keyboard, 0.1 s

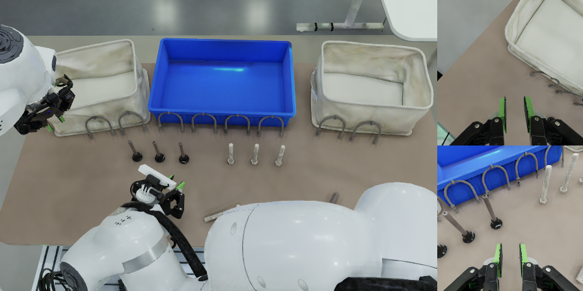R -126 788 339, 37 55 75, 86 9 -50, 26. L -402 663 447, -25 93 26, 72 0 69, 27. Camera 853, -2 87 49, 100 2 0

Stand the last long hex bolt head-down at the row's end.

R> d8 f1 s7 k1 e4 j1 L> x1
